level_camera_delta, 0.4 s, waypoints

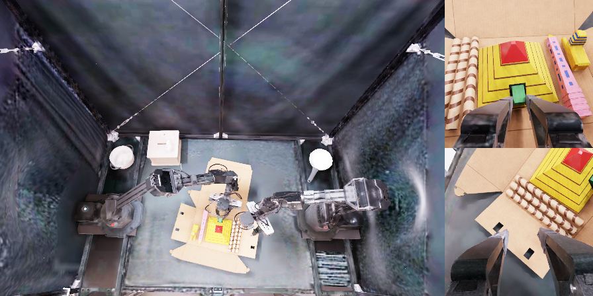R 138 1126 147, -42 82 -40, -46 19 86, 31. L 16 1215 215, -24 66 -71, -95 -2 30, 14. Camera 1250, 2 90 43, 100 -2 0

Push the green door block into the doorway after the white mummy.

R519520534523476495516 L498492507500500502540
